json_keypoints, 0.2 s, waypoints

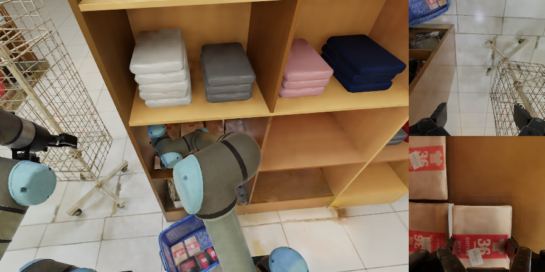R 561 104 22, 17 5 -98, -98 2 -17, 66. L 374 375 414, 47 3 -88, -3 100 1, 88. Camera -110 -64 951, 66 -4 -75, -9 -100 -3
{"right": {"points": [540.4, 98.1, 139.7, 603.5, 103.1, 29.1, 518.9, 104.4, 14.2]}, "left": {"points": [317.9, 371.6, 519.7, 372.3, 428.5, 414.3, 375.8, 321.0, 412.9]}}

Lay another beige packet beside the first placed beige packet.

{"right": {"points": [546.8, 98.3, 136.7, 589.9, 103.5, 22.5, 545.0, 104.2, 14.7]}}
